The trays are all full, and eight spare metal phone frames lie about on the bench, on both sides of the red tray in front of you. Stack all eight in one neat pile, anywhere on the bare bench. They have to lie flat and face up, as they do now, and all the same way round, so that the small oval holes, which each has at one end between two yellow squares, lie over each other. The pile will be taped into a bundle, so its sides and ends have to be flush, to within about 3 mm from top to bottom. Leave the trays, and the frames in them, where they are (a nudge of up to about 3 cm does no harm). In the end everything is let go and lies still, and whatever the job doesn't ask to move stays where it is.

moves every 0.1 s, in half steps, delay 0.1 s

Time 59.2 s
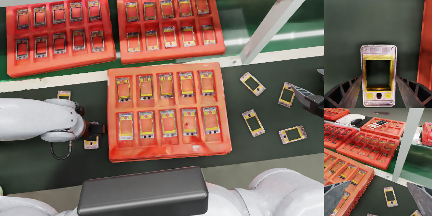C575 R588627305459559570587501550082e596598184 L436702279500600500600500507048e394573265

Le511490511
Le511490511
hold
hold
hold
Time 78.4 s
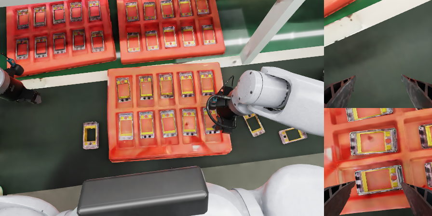C575 R546683293477597500517504598066e616587251 L389682306500600500597500474065e396555260

R638520501491592485500
R638538497487594479500
R623556497486584477500
R606566496485576479500
R569552496489552485500
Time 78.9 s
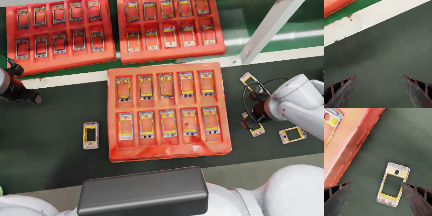C575 R579692293493600504584504555066e619581238 L389682306500600500597500474065e396555260

R543534501494530489500
R517516501495512496500
R504508500
hold
hold
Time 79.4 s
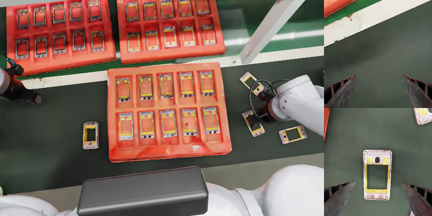C575 R586698293500600500593500537066e618583242 L389682306500600500597500474065e396555260

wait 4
R501512498
R499526497
R498536495
R498538495
R500526496
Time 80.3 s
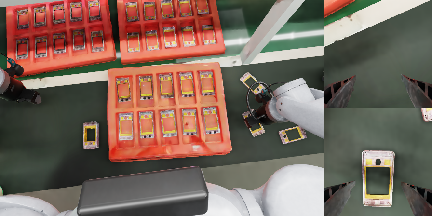C575 R586703293500600500593500537066e618585244 L389682306500600500597500474065e396555260

R499516497
R500506500500500500477
R500502500500500500477
R501502498500500500487
R501502498500500500495
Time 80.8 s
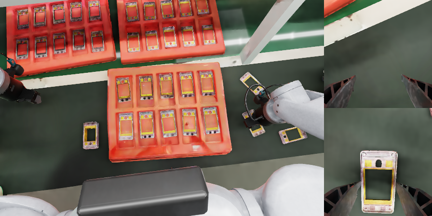C575 R586705293500600500593500537048e618586246 L389682306500600500597500474065e396555260

R501500498500500500495
R500500500500500500495
R496484500502498501505
R494466500
R468428510508482506500
R443402517513466510500
R406404524519446517500
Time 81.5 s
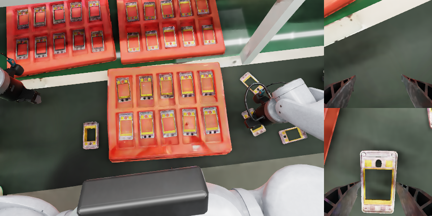C575 R582696292498600502589501546048e618584243 L389682306500600500597500474065e396555260

R385420528522434520500
R368454521518428518500
R363480521515424517500
R356494514508422512500
R358496515505424504500
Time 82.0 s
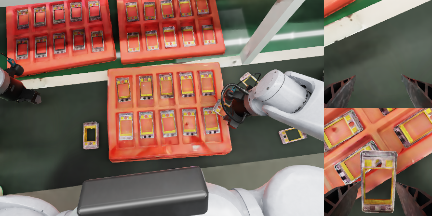C575 R552684298479597509545501589048e617585247 L389682306500600500597500474065e396555260

R354496513504424500500
R352496512505424498500
R351496505506426496500
R351496503508426497500
R351496499507426499500
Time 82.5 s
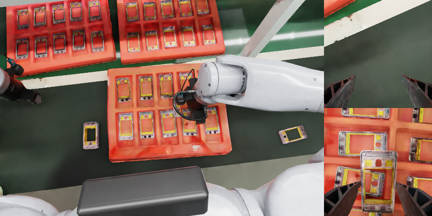C575 R518684300479598498481498598048e601593279 L389682306500600500597500474065e396555260

R354496498510428498500
R353494493510428496500
R354494487510428496500e330472577
R355496483511430494500e319470555
R359496480513432490500
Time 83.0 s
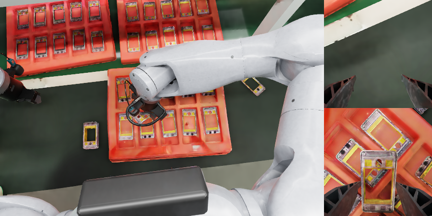C575 R483684298485599493427494568048e565592302 L389682306500600500597500474065e396555260

R357496473513432490500
R357496469513434490500
R363506465513436490500
R367516460512438492500
R395536461507452494500
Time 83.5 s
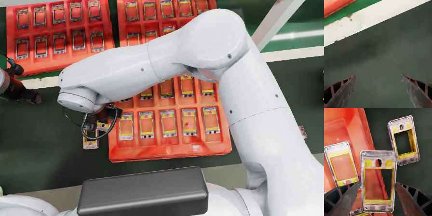C575 R450685292497600498401498515048e524589301 L389682306500600500597500474065e396555260

R418552464504466495500
R455546477502482496500
R476532484500492500500e481542477
R492522492e501538492
R498518484
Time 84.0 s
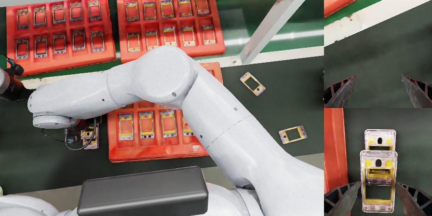C575 R436694287500600501400500493048e506597291 L389682306500600500597500474065e396555260

R501508492
hold
hold
hold
R501504487
R500508474
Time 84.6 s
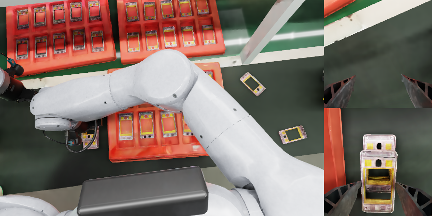C575 R436696285500600500400500494048e506600290 L389682306500600500597500474065e396555260

R502512468
R501514472
R501512483e505528493
R499508491e507530494
R499506491
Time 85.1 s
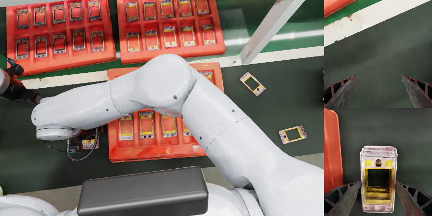C575 R436698281500600501400500493048e506602289 L389682306500600500597500474065e396555260

hold
hold
hold
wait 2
R502500501500500500518
R500500500500500500518
